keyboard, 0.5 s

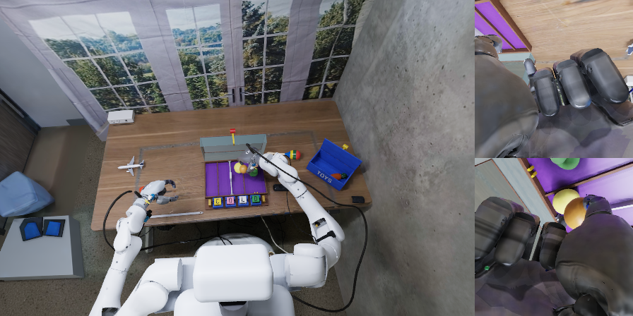R 46 1221 657, 8 100 4, 45 0 -89, 33, tips -45 -147 241, -44 -190 242, -15 -141 140, 8 -146 132, 23 -149 128. L -291 1163 496, 40 90 15, -35 0 94, 40, tips -65 136 233, -64 184 233, -27 144 136, -6 144 133, 13 147 129. Camera 1353, 0 86 51, 100 0 0

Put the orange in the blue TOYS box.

R> d142 r7 s9 i3 q4 l6 x33 L> z2
